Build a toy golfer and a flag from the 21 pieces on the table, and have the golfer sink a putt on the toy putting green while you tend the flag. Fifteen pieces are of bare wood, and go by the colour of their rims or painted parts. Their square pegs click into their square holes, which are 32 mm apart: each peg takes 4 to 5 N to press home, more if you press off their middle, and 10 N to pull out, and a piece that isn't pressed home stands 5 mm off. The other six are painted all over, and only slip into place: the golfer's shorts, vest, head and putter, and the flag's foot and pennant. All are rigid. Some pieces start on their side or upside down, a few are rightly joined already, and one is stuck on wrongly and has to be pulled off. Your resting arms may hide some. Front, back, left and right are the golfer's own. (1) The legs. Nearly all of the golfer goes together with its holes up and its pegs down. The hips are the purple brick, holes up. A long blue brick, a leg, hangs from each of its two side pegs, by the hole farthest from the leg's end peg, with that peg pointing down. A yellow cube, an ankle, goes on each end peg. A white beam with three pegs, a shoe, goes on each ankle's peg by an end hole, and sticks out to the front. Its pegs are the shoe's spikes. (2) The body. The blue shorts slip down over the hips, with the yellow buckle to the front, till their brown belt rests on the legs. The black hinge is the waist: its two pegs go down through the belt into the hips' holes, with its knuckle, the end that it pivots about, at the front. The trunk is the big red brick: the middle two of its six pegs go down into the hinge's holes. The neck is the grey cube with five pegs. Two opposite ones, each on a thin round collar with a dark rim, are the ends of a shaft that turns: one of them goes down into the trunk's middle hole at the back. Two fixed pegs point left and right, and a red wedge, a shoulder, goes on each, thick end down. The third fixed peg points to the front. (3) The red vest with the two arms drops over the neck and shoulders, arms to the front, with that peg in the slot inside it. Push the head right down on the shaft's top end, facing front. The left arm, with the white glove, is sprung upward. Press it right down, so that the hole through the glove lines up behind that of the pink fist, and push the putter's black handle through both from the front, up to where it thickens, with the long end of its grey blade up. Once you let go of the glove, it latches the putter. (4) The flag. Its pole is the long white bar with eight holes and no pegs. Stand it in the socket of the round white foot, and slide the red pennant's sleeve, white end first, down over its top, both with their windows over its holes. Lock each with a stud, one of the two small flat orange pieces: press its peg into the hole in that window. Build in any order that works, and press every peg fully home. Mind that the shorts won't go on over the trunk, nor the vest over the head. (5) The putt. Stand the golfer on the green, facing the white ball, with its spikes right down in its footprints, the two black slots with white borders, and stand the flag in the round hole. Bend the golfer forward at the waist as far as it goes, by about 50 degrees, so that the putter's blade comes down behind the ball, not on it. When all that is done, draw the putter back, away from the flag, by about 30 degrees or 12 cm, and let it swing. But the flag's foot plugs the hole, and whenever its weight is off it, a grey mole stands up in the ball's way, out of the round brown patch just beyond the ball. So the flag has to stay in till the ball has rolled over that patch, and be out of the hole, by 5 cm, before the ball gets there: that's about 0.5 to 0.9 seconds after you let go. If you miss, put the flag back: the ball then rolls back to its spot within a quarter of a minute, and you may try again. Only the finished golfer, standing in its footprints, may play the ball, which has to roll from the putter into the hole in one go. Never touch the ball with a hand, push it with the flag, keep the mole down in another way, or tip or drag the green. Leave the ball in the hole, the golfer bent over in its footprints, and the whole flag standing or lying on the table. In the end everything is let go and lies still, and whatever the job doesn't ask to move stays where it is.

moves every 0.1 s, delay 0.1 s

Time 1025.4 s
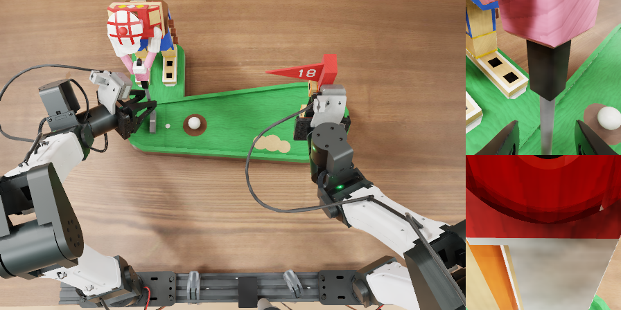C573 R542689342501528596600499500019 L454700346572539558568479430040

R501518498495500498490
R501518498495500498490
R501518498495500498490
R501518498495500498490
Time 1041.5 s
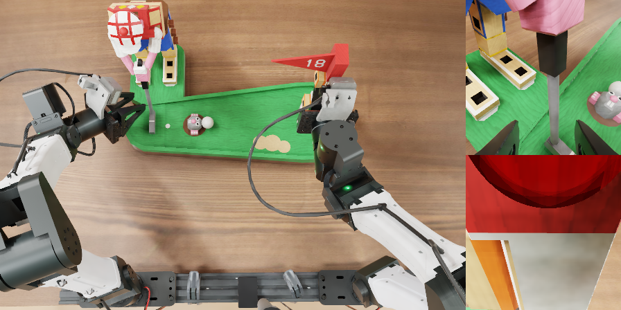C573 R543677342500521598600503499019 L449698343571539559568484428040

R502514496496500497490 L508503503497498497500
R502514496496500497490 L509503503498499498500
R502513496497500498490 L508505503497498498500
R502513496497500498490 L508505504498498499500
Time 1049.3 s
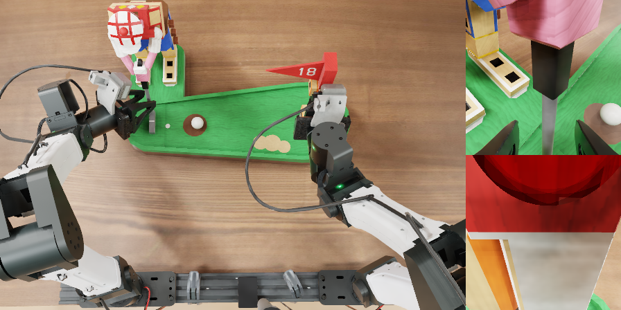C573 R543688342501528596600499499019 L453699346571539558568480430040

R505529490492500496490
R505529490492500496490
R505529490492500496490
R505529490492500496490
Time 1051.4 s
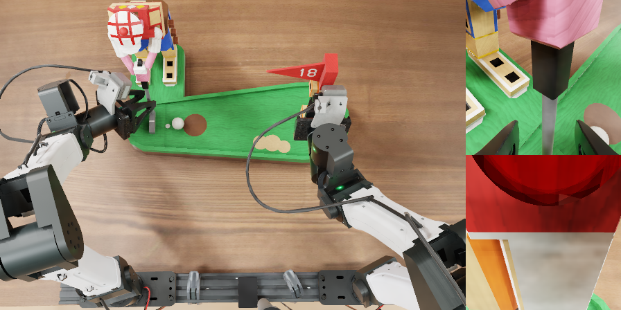C573 R543688342501528596600500499019 L453699346571539558568480430040

R504527492491500495490
R504527492491500495490
R504527492492500496490
R504526492492500496490
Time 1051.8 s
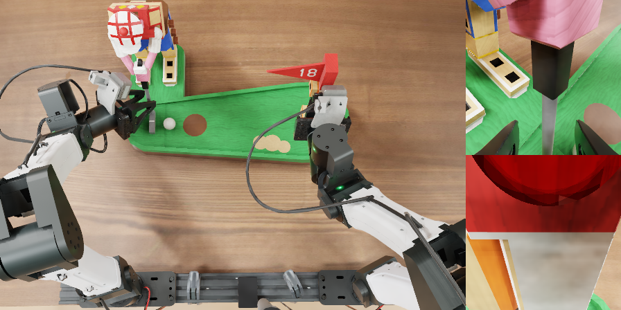C573 R543688342501528596600500499019 L453699346571539558568480430040

R504527492491500495490
R504527492492500496490
R504526492492500496490
R504527492491500495490
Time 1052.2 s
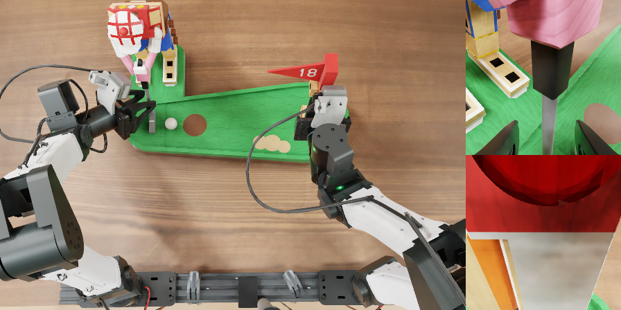C573 R543688342501528596600500499019 L453699346571539558568480430040

R504527492492500495490
R504526492492500496490
R505527492491500496490
R504527492492500496490
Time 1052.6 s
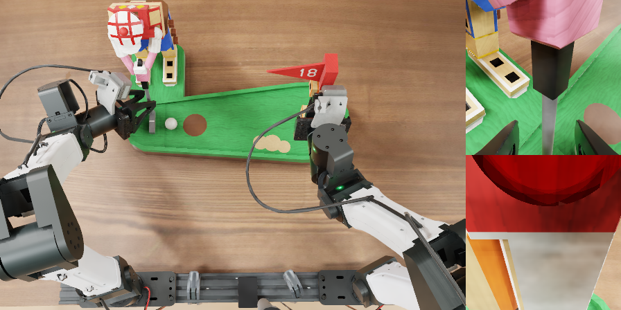C573 R543688342501528596600500499019 L453699346571539558568480430040

R503526492492500496490
R504527492491500495490
R504527492492500496490
R504526492492500496490
R504527492491500495490
R504527492492500495490
R504526492492500496490
R504527492491500496490
R504527492492500496490
R504526492492500496490
R504527492491500495490
R504527492492500495490
R504526492492500496490
R504527492491500496490 L500500500500500500467
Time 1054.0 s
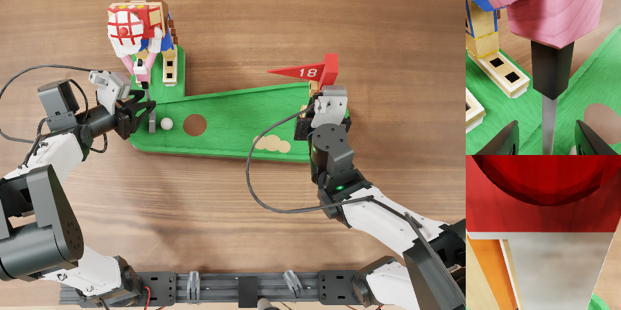C573 R543688342501527596600500499019 L453699346571539558568480430040

R504527492492500496490 L500500500500500500467
R504526492492500496490 L500500500500500500487
R504527492491500495490
R504527492492500495490
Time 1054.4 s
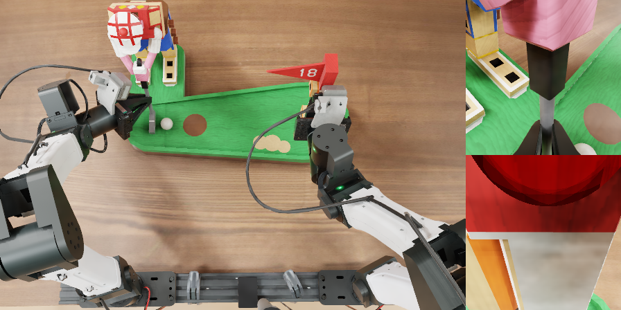C573 R543688342501527596600500499019 L453699345571539558568480430008

R504526492492500496490
R503517495495500497490 L490496502501502504500
R501506499498500499490 L480491505502504507500
R501507498 L474490508505507511500
R501508498 L469492511508508514500
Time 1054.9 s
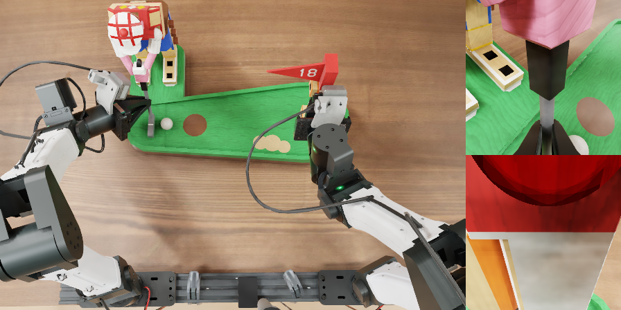C573 R543688342501527596600500499019 L452699344573543554567476429008

R501508498 L470497511508510516500
R501508498 L469497511509511517500
R501508498 L467496512509512518500
R501508498 L467496512508513518500
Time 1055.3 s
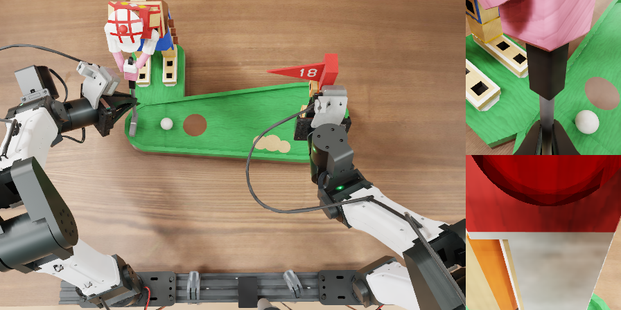C573 R543688342501527596600500499019 L444697344572553545561483423008

R501508498 L468496513508514518500
R500507498 L470496513508514516500
R501507498 L474497513508513514500
R501507498 L481498511508509510500
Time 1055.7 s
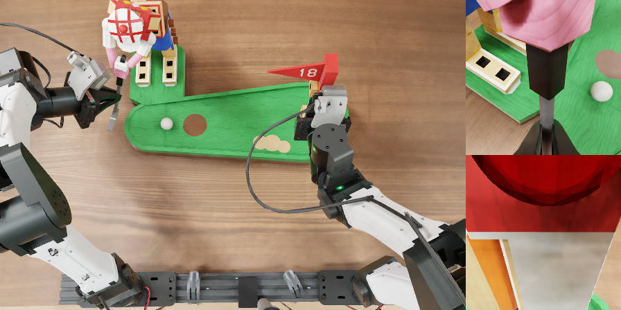C573 R543688342501527596600500499019 L436695346568563538553493416008

R501507498 L485498510507507508500
R500507498 L487498508504506506500
R500507498 L487497508503506505500
R501507498 L486498508503506505500
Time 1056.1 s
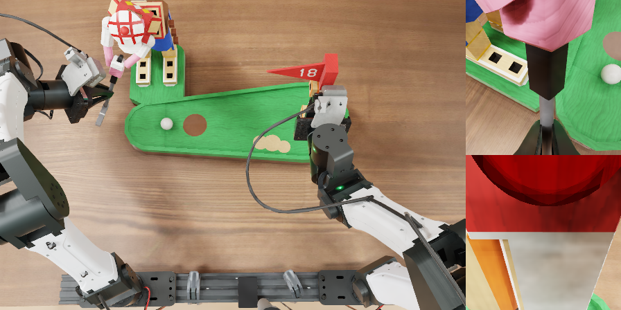C573 R543688342501527596600500499019 L433694347565567536549499413008

R500507498 L486498508503506505500
R500507498 L487498508503506505500
R500507498 L489499508503505504500
R501507498 L492500507503504502500
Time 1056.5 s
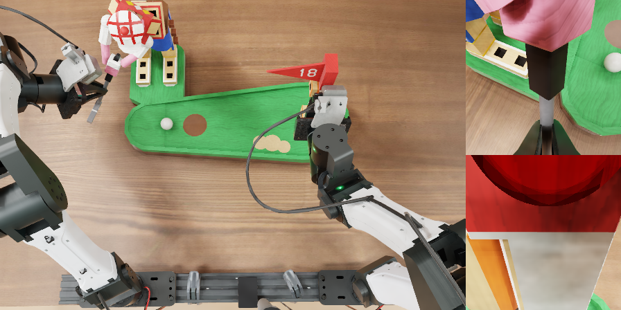C573 R543688342501527596600500499019 L430693348563570533545501411008

R501507498 L494501505502503500500
R500507498 L496501505
R501506499 L496501505
R501506499 L496502505
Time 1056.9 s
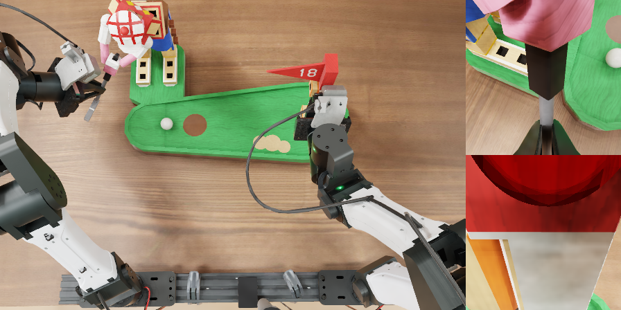C573 R543688342501527596600500499019 L429693348563571532543503410008

R500506499 L496502504
R500506498 L496502504
R500506499 L497502504
R501506499 L497502504
R500506498 L496502504
R500506499 L496502504
R501506499 L497502504
R500506499 L496502504
R500506499 L496502504
R500506499 L496502505
R501506498 L497502504
R501506499 L496502504
R501506499 L496502504
R500506498 L497502504
R500506499 L497502504
R501506499 L497502504
R501506499 L497502504
R500506498 L497502504
R500506498 L497501504
R501506499 L498501502
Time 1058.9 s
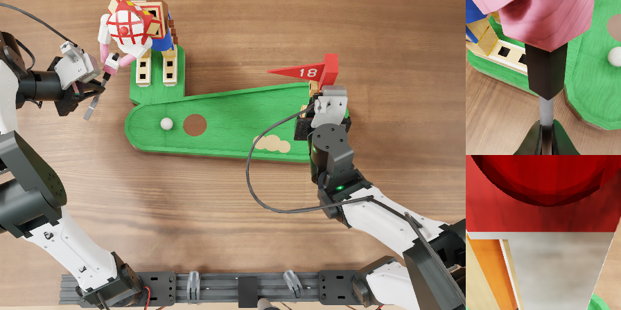C573 R543688342501527596600500499019 L429693349563570532542504409008

R501506499 L498500501
R500506498
R500506499
R500504499 L497499500500499500533
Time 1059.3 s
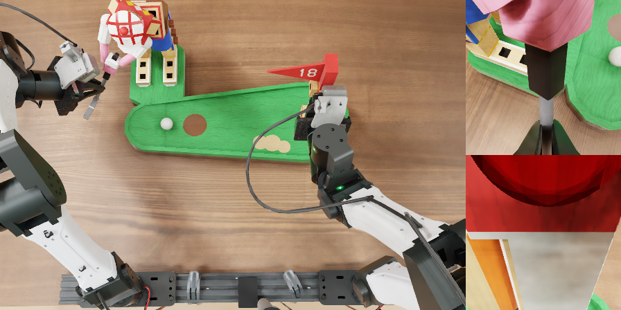C573 R543689342501527596600500499019 L429693349564570532541504409008

R500503499499500500490 L496498500500499500533
L497499499500499500517
R500503499 L497500499
R499492502502500501490 L498501499
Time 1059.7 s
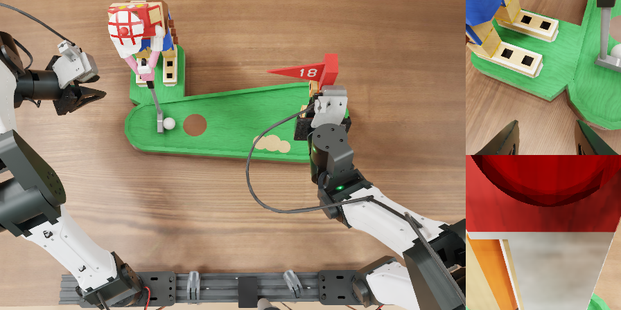C573 R543689342501527596600500499019 L428693349564570533542504409040

R497481506505500502490 L498501499
R497466505507500504490 L498501499
R497451505510500505490 L498501499
R498437506513500507490 L498501499
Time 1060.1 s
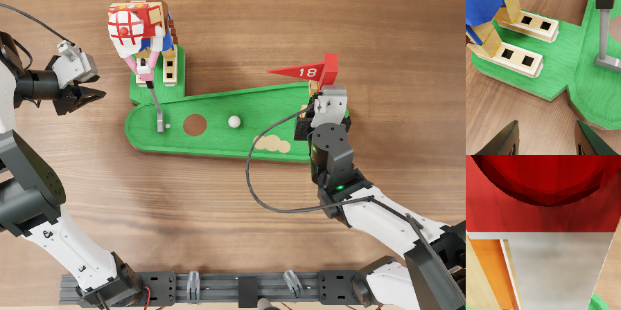C573 R543688342501529596600499499019 L428692349564569533542504409040

R498435507515501507490 L499501499
R498425507517501508490 L499501499
R499417507517501508490 L499501499
R498422507517501508490 L499501499
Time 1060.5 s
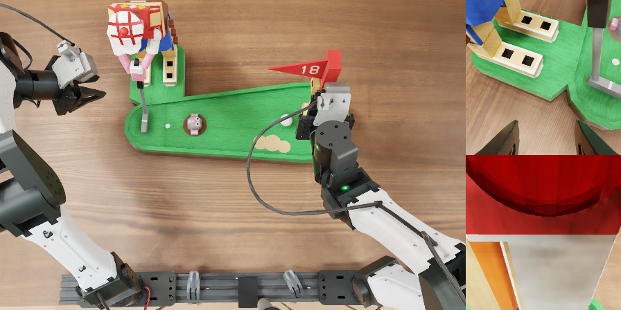C573 R543682341500529596600500500019 L428692349564569533542504409040

R499415506519501509490 L499502499
R499426505517501508490 L499501499
R510424506517504507490 L499501499
R521420507517507507490 L499501499
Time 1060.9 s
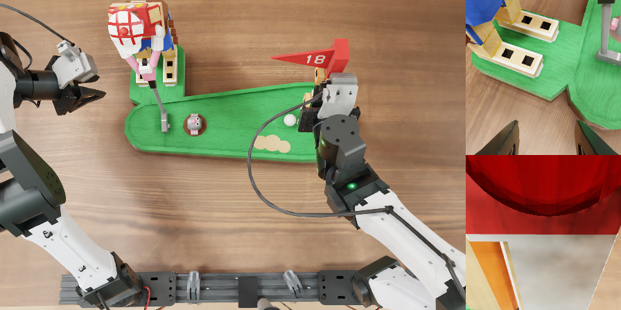C573 R543673342500524597600502499019 L428692349564569533542504409040

R520427506516507507490 L499501499
R522424506517507507490
R516433504516505506490
R527437504515508506490
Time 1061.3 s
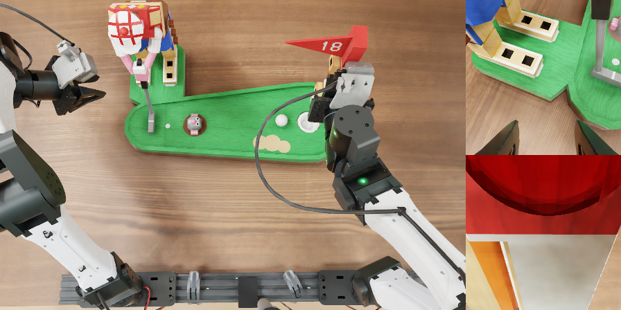C573 R549665344506521597600504493019 L428693349564569533542504409040

R535439504515511505490
R544438505515513505490
R533439503516510505490
R533445501515510504490
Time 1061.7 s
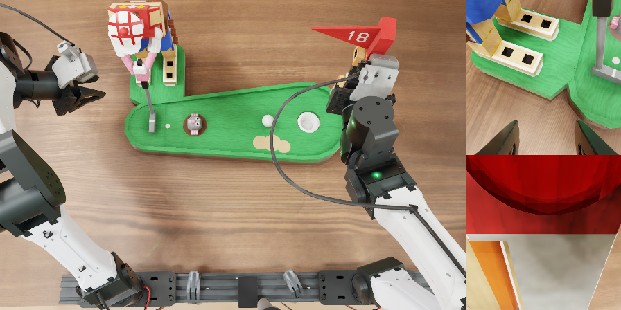C573 R561663346518521596598504481019 L428693349564570533542504409040

R536451500514511503490
R544455500514513502490
R534455499514510502490
R532463498513510501490
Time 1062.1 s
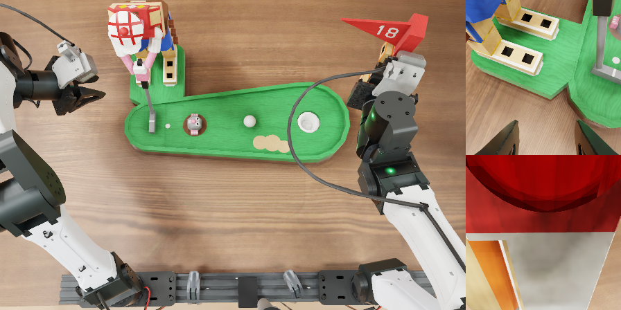C573 R573663346529521594595503470016 L428693349564570533542504409040

R534470497511510501492
R540479496509512501492
R531483496508510500492
R529489495507509500490
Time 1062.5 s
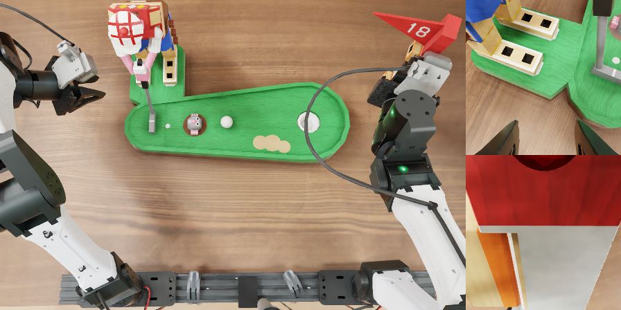C573 R583664345539520590591504460016 L428693349564570533542504409040

R531493494506510500490
R537497492505511499490
R527492495506509499490
R526493493506508499490
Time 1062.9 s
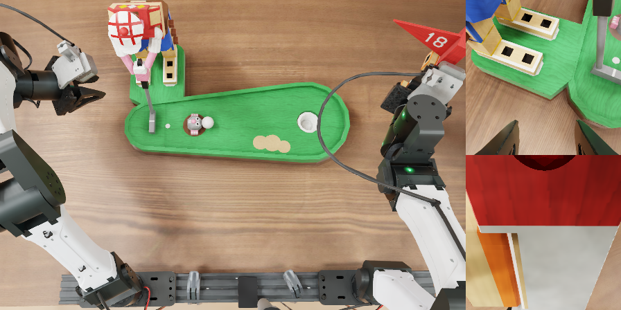C573 R592670343547523586588502452016 L428693349564570533542504409040

R527495491506509499490
R531499489505510499490
R525496492505508499490
R521492493505507499490
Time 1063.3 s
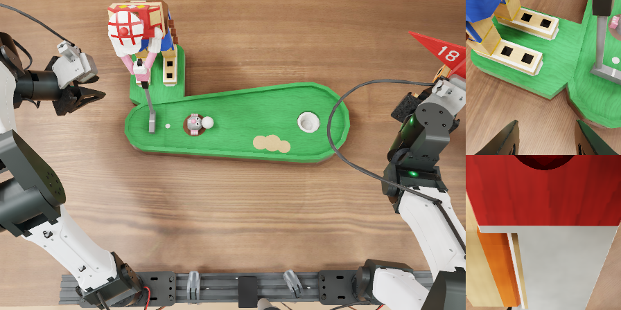C573 R601679339555527579582500443016 L428693349564570532542504409040

R518487494506506498490
R517486495507506498490
R515485496507505498490
R514483497507505498490
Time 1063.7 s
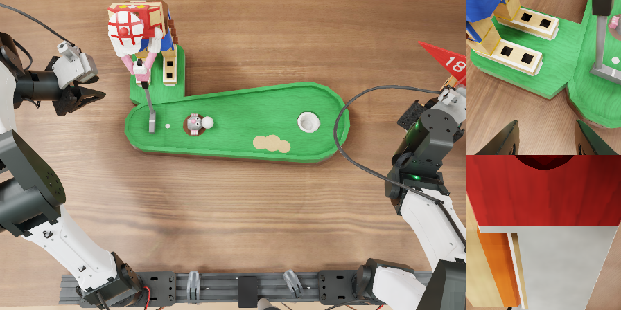C573 R606683336558529576579499439016 L428693349564570532542504409040

R512481499508504498490
R511479500508504497490
R510480500508503497490
R510480499508503497490
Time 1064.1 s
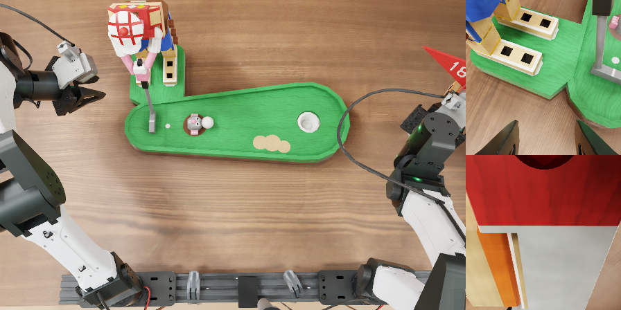C573 R608685334560530574578498437016 L428693349564570532542504409040

R510480499507503498490
R508479501507503498490
R505476504508502498490
R504476504508501498490
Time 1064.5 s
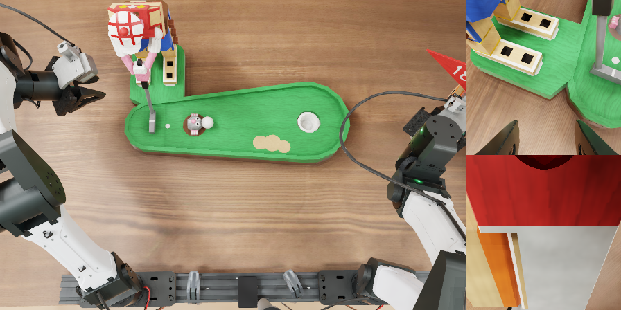C573 R610686333562530573577498436016 L428693349564570532542504409040

R504475504508501497490
R504475504508501497490
R504476504508501498490
R504476504508501498490
R504475504508502498490
R504475504508501498490
R504475504508501497490
R504475504508501497490
R504475504508501498490
R504476504508501498490
R504475504508501498490
R504475504508501498490
R503475504508501498490
R504475504508501498490
R504475504508501498490
R503475504508501498490
R503475505508501497490
R503475504508501497490
R503475504508501498490
R503475504508501498490
R503475504509501498490
R503475504508501498490
R503475504508501498490
R494466506510501497490 L503499494501498498500
R484457508512501498490 L506498489502495496500
R477448509514502498490 L509495485502493494500
R475436511518503498490 L510491485502492493500
